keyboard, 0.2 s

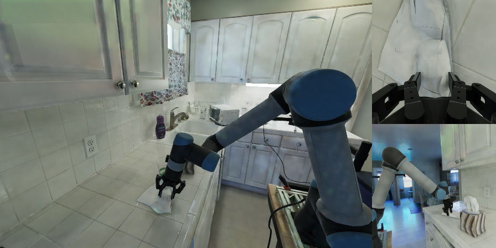R -78 516 556, -26 96 -1, 96 26 3, 44. Camera 551, 1 30 95, 100 -2 0

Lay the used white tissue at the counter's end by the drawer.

> r1 x40
